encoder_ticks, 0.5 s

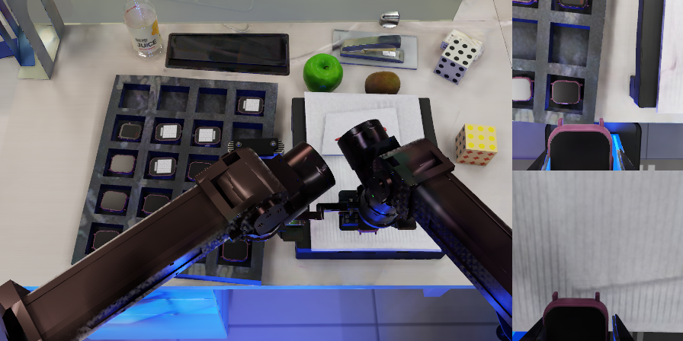R joints 25 94 77 -63 5 25, 307 -172 124, 16 -1 -99, 1 -100 1, 38. L joints -54 111 113 -80 -16 -53, 275 1 195, 30 1 -95, 0 -100 -1, 38. Camera 1 0 914, 45 0 -90, 0 -100 -1
2338,3120,2930,1330,2104,2333,38,1434,3314,3335,1137,1870,1450,38

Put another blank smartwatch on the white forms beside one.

2338,3123,2854,1429,2108,2334,30,1434,3314,3335,1137,1870,1450,28
